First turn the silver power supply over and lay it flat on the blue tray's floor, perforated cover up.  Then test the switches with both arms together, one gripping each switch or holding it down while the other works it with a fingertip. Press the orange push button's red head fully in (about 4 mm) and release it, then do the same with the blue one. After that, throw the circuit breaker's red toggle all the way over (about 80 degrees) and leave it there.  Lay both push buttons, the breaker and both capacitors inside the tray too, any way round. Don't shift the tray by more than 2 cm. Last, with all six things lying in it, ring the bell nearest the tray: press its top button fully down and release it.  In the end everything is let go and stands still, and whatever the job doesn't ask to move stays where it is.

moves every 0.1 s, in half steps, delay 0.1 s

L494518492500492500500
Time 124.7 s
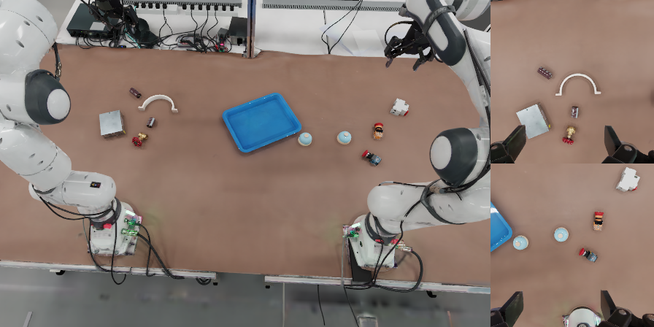C564 R631682425498599489599501486083e624629315 L386686478500600508599501488084e367633356

L489538485500484498500
L474580465498466498500
L461612446498450496500
L450640425498436494500
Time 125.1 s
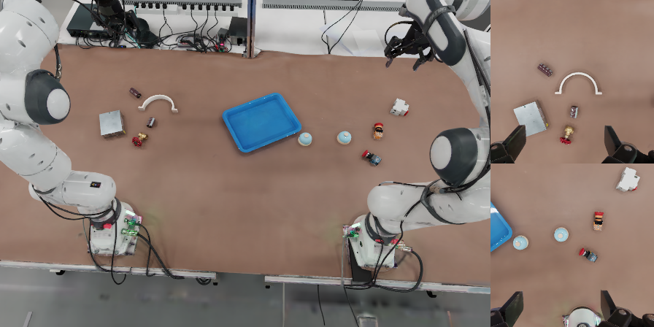C564 R631682425498599489599501486083e624629315 L384693478499600507600501496084e366633355

L445652409500430494500
L444656399500426494500
L446654395502426494500
L450652395502426494500
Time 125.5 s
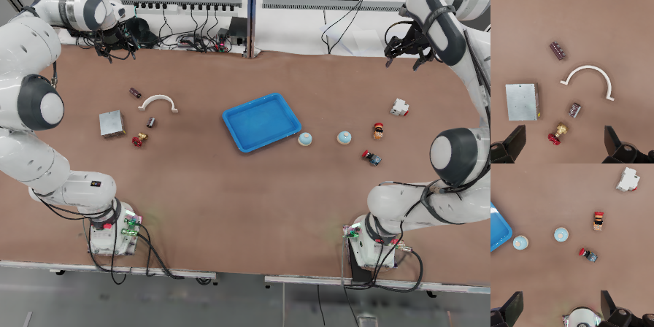C564 R631682425498599489599501486083e624629315 L376718469498600504595501530084e365631350

L450652399502426494500
L452650403502424494500
L453650407502424494500
L453650409502424494500
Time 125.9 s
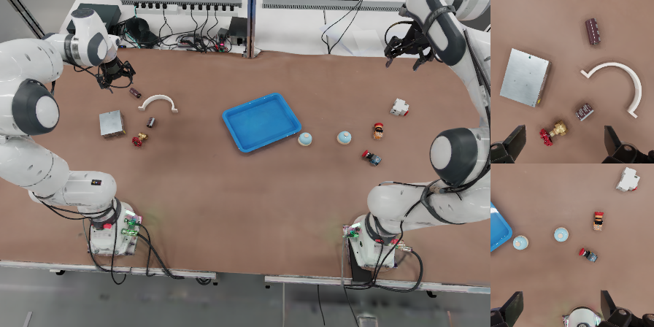C564 R631682425498599489599501486083e624629315 L366746455498600501575501566084e364630346

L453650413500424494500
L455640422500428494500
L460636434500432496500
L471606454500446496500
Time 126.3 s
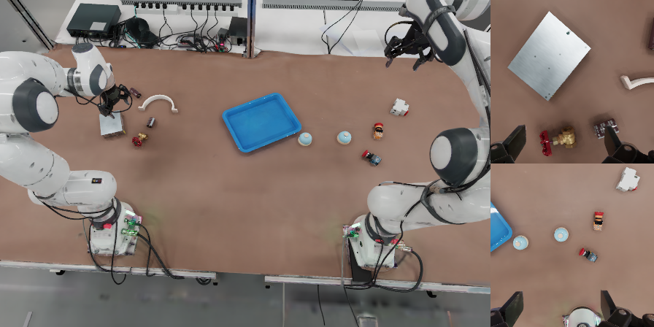C564 R631682425498599489599501486083e624629315 L358768442498600500548501588084e362631348

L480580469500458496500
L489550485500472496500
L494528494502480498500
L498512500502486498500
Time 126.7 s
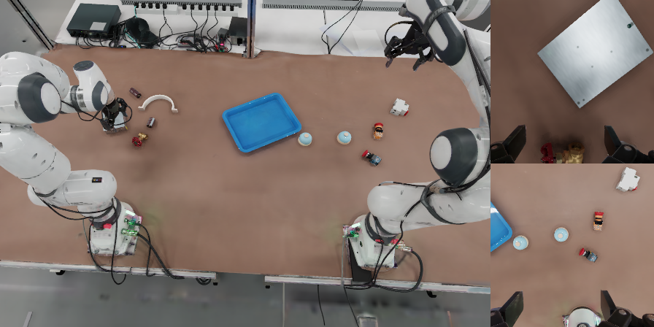C564 R631682425498599489599501486083e624629315 L356779438499600499535502594084e362632353

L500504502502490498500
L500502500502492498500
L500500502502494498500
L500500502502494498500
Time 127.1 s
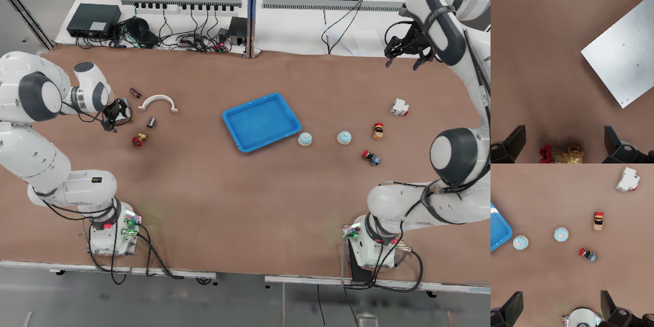C564 R631682425498599489599501486083e624629315 L356780438499600499533502594084e361632354

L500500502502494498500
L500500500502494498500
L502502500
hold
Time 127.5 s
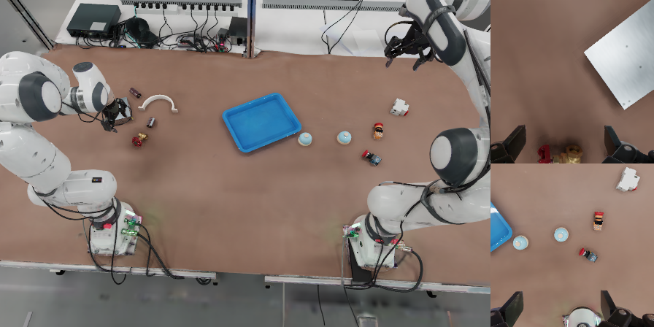C564 R631682425498599489599501486083e624629315 L355780438500600499531501595084e361632354

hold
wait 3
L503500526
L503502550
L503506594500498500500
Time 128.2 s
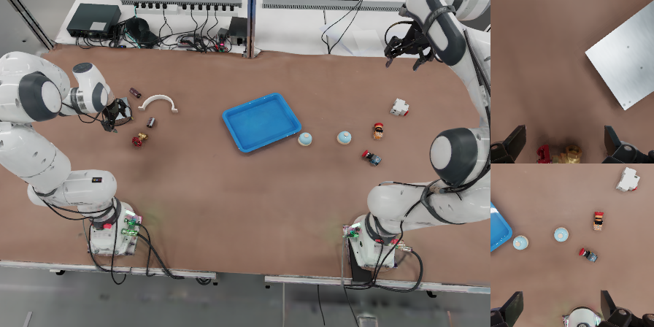C564 R631682425498599489599501486083e624629315 L355780439500600500530500595084e361633355

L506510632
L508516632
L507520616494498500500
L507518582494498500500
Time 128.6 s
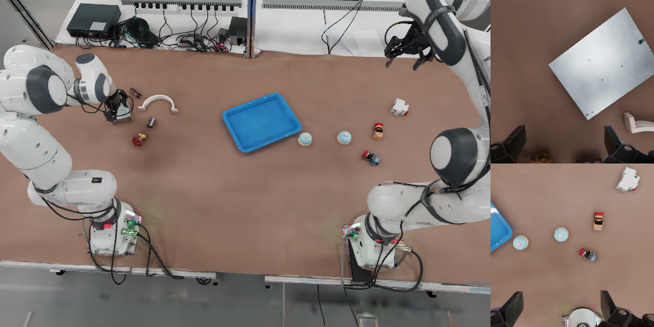C564 R631682425498599489599501486083e624629315 L356780455500600503529498596084e361636364

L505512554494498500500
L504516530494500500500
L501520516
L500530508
